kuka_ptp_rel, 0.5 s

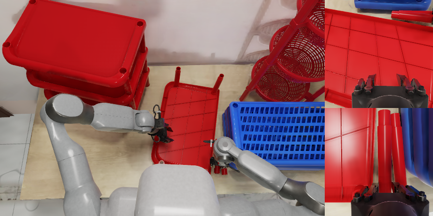R joints -29 15 -32 126 150 -32 83, 238 -297 35, -11 -9 -99, -7 -99 10, 30. L joints -45 -68 107 -107 -87 19 3, 385 -56 93, 7 -50 -86, -99 -13 -1, 49. Camera 35 -9 1326, 38 1 -93, 4 -100 1

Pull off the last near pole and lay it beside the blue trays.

R: PTP_REL {A1 5.05, A2 -0.16, A3 -7.04, A4 -0.96, A5 -1.74, A6 0.81, A7 -2.91}
R: GRIP(0.0)
L: GRIP(50.1)
